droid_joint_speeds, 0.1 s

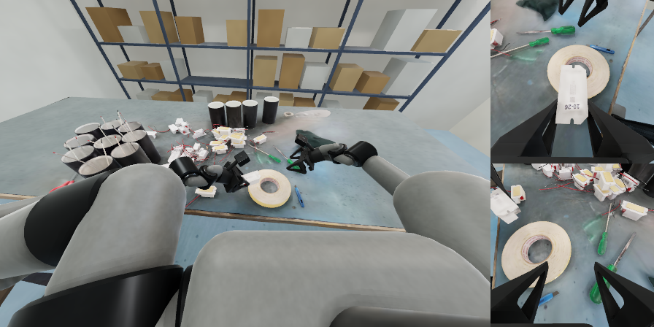R joints -1 59 -4 -130 23 37 -53, 497 -146 105, 28 69 -67, 92 -39 -2, 75. L joints -7 76 -28 -148 39 34 -18, 398 62 102, 30 -68 -66, -91 -41 1, 42. Torso joints 706. Base. Camera 64 61 547, 69 0 -72, 0 -100 1

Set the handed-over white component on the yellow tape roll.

[-0.25, 0.03, -0.37, 0.26, -0.11, -0.67, -0.46, 0.16, 0.00, 0.00, 0.00, 0.00, 0.00, 0.00, 0.00, 1.00, 0.000, 0.000, 0.000, 0.00]
